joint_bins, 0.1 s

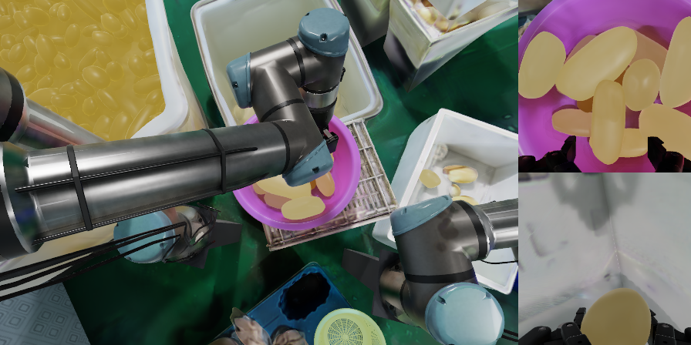R joints 22 -7 96 -147 -96 -125, 237 -607 215, -30 45 -84, -78 39 49, 60. L joints 35 -87 122 -120 -103 -7, 301 4 766, -22 -6 -97, 72 66 -21, 78. Camera 81 12 1414, 17 16 -97, 22 -97 -12

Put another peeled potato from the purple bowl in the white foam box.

128 136 120 128 128 128 57 125 125 142 103 131 123 229
